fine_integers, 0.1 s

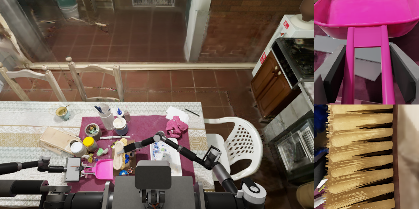R 361 232 96, -14 84 -52, -42 43 80, 66. L 251 438 47, 14 -77 -62, -99 -13 -6, 32. Camera -85 -9 1349, 56 0 -83, 0 -100 0
36147,23223,9594,-6828,25758,14870,6634,25114,43808,4694,18062,-16292,9263,3196

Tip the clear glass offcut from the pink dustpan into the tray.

35893,23345,9609,-6902,25680,14838,5502,25110,43815,4695,18068,-16281,9259,2177
